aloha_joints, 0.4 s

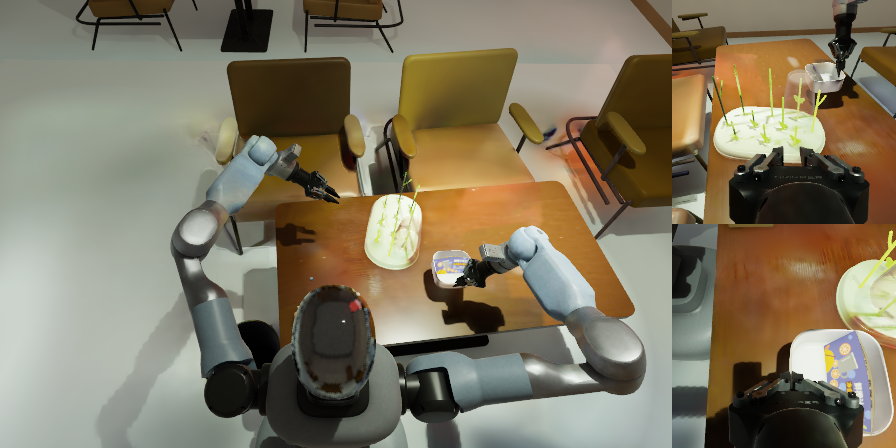R joints -67 -21 21 97 43 8 -67, 367 -395 90, 3 41 -91, 100 3 5, 2. L joints 134 68 -93 -46 -78 3 77, 617 -14 219, -12 -78 -61, -99 15 0, 22. Camera -174 7 1234, 56 -1 -83, 0 -100 1
[2.332, 1.190, -1.622, -0.811, -1.355, 0.050, 1.347, 0.21, -1.176, -0.363, 0.359, 1.687, 0.747, 0.145, -1.175, 0.02]

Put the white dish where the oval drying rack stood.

[2.332, 1.190, -1.622, -0.811, -1.355, 0.050, 1.347, 0.21, -1.337, -0.377, 0.492, 1.602, 0.779, 0.136, -1.168, 0.00]
